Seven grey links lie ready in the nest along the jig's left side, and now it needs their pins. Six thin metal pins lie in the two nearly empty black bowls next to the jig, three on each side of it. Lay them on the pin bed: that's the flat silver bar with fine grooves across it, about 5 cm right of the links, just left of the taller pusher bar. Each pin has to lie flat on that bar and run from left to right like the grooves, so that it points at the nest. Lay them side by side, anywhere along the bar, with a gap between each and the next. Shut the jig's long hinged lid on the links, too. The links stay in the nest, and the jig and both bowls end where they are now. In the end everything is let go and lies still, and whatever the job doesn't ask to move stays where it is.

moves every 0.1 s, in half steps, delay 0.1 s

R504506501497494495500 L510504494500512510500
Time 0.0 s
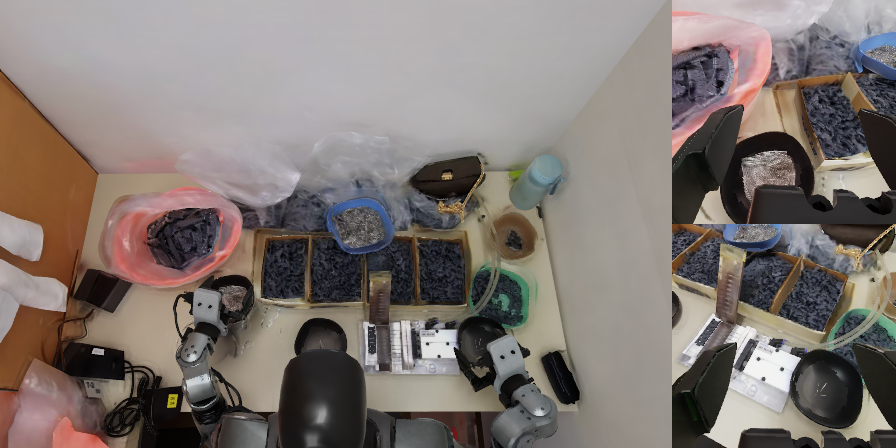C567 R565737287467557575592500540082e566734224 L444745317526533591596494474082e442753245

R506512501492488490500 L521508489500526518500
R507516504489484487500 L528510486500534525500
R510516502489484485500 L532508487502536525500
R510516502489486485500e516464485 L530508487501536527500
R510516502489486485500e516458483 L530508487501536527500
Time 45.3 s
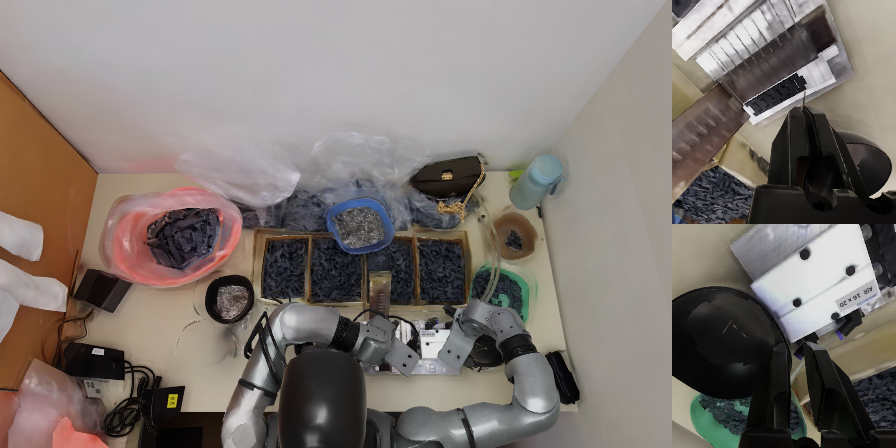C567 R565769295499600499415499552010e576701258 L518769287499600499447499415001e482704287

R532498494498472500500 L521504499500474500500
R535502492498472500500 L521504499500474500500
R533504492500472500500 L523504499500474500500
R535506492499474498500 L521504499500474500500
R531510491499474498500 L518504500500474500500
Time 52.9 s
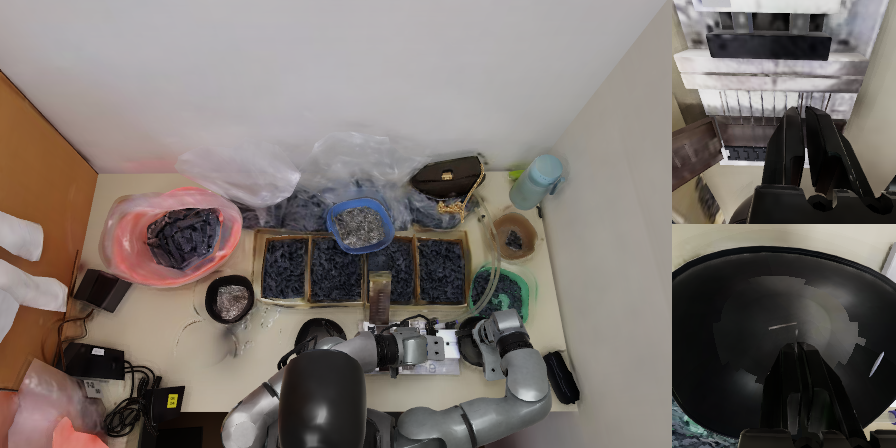C567 R577782292498600500401498488001e575706261 L531779285500600499501499400005e499713274

R500506494
R503500497 L498498500
R506496501 L500496502
R504486499 L500492502
R504476501 L499490504
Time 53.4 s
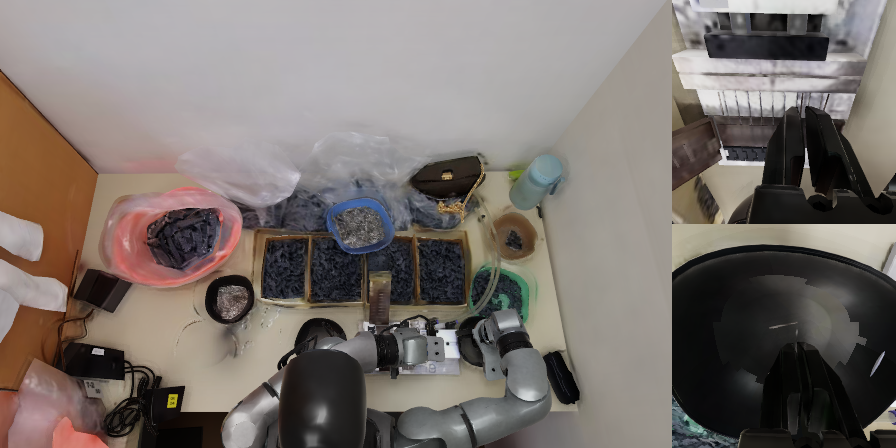C567 R578782292499600500401499487001e575706261 L531779284500600499501499400005e499713274

R500472500 L500488506
R495468503 L499484504
R491466504 L499480506
R491462504 L497478503
R491472502 L497484503
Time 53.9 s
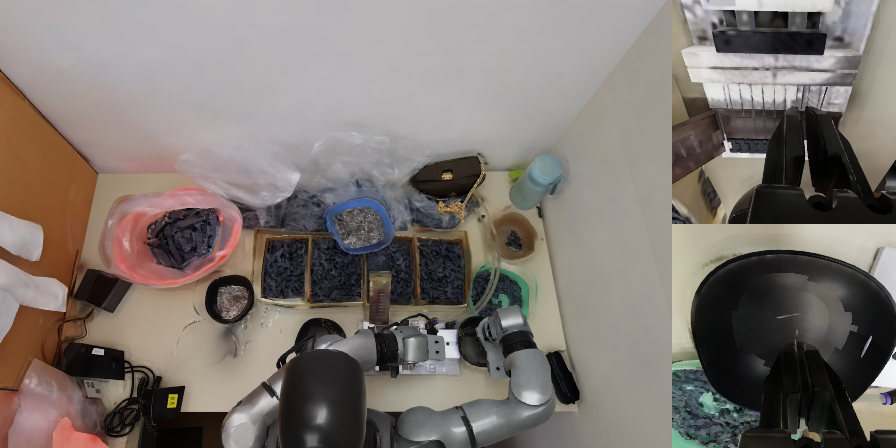C567 R578776292500600499401500487001e575703260 L531776285500600499501499400005e498711274

R489472503 L496482501
R485470502 L495478503
R483466504 L495472503
R485472502 L496478501
R489484503 L498486501
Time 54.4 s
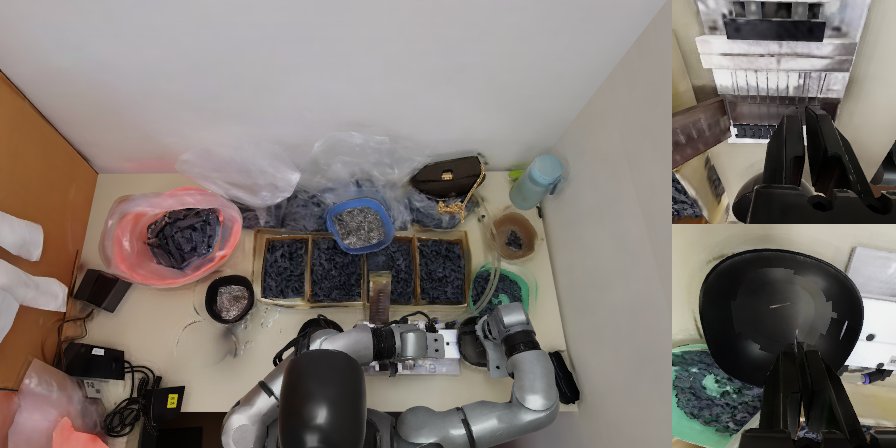C567 R576771292500600499401500487001e575700259 L530772285500600499501499400005e497708276

R493490502 L500492502
R495494503 L501494504
R497494503 L501494504
R497494505 L501496504
R497494505 L501496502
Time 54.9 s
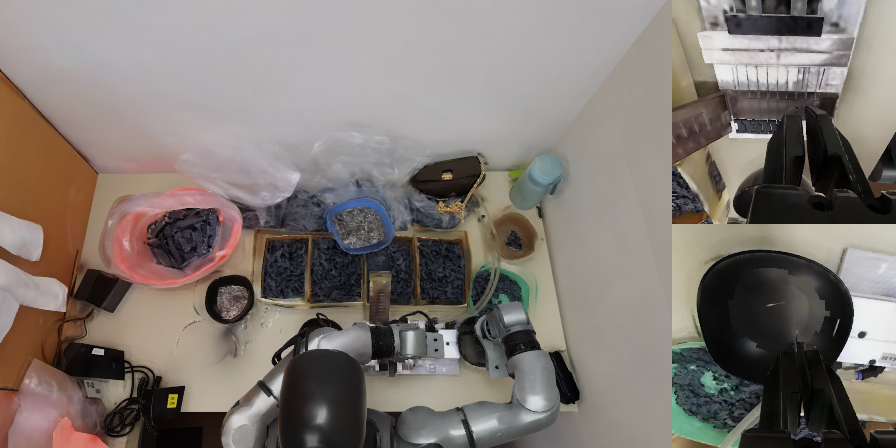C567 R575770292500600499401500487001e575700259 L529771285499600499501499400005e496708277

R500496502
hold
hold
hold
hold
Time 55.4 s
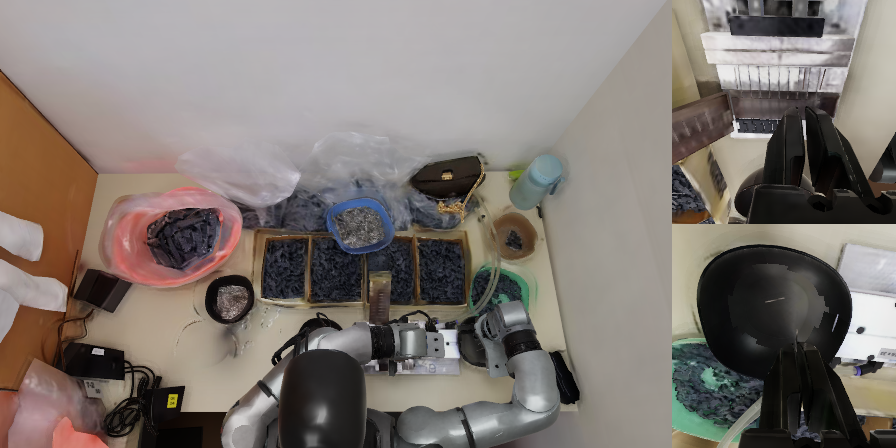C567 R575769292499600499401499487001e575699259 L529771285500600499501499400005e496707277

R489496501500508500499 L489498501500506500506
R479494503500514500500 L477496502500512500506
R475492502501514502500 L475496500500514500500
R470496505501520502499 L475500492498520501500
R468498504501528502499 L473500493498524501500
R468500504501528504499 L476502496498524500500
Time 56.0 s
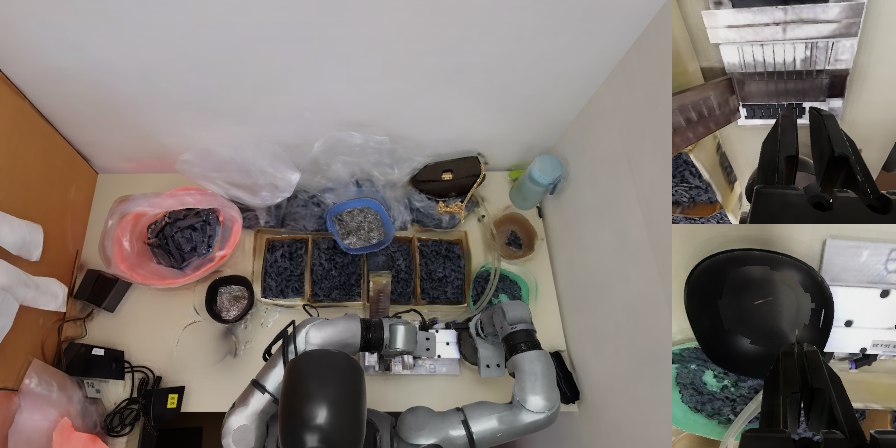C567 R572768292501600499400501498001e575699259 L524770286499600499493499400010e491705282

R468502504501530504499 L475502500500526500500
R468504502500534502499 L473502500500528500500
R469504501500530502499 L475500500500526500500
R467504500499530504499 L477498501502526499500e477478511
R469504501500532502499 L475498500502528499500
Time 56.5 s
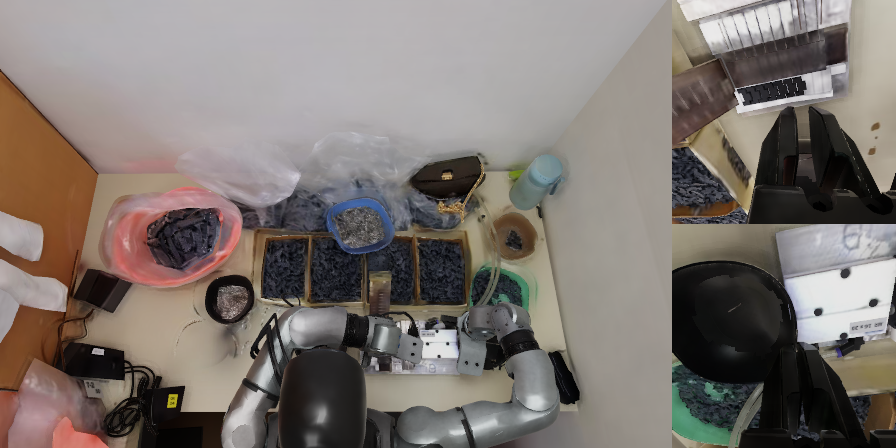C567 R566768293500600500402500520001e575700259 L518769287499600499475498403010e484703286

R471504501500530502499 L476500498500526500500
R471504501500532502499 L476502496498526500500
R469504501500534502499 L475500502500528498500
R471504499500530502499 L477500502500526498500
R471502499498530501499 L477500501500528498500
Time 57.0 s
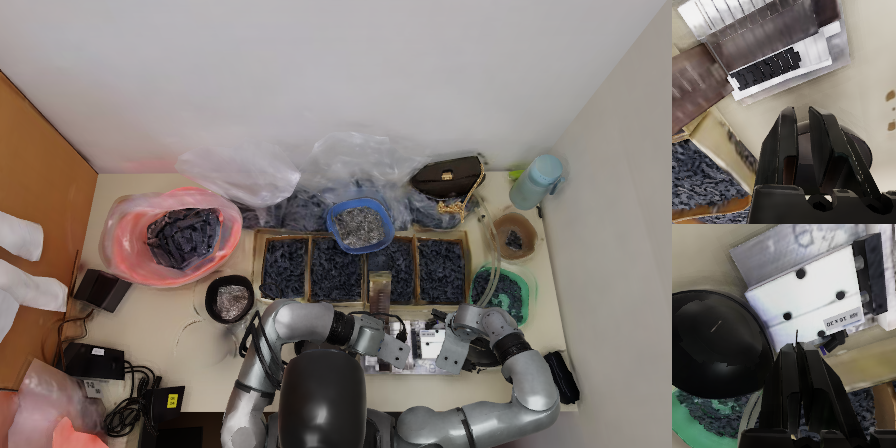C567 R560769293500600500409500542001e575700258 L511769288499600499459498409010e479699288

R471502501498534501499 L475498500500528500500
R471504499500530502499 L477498502502526500500
R469504501500530502499 L477498501500528500500
R467504500500532502499 L475498502500528498500
R471504499500530502499 L477498501500526498500
